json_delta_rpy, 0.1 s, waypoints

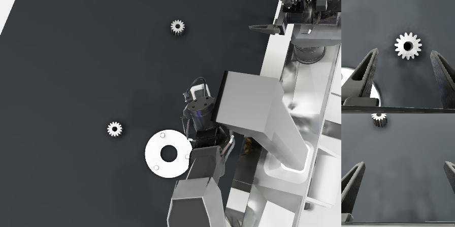R 144 -337 126, 89 -2 -46, -2 -100 1, 94. L 222 -41 69, 29 -49 -82, -86 -51 0, 61. Camera 249 129 905, 5 -16 -99, -96 -29 0

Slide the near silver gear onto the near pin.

{"left": {"position": {"x": 0.2, "y": -9.8, "z": -13.3}, "rotation": {"roll": -0.3, "pitch": 0.0, "yaw": 0.2}, "grip": 0.65}}
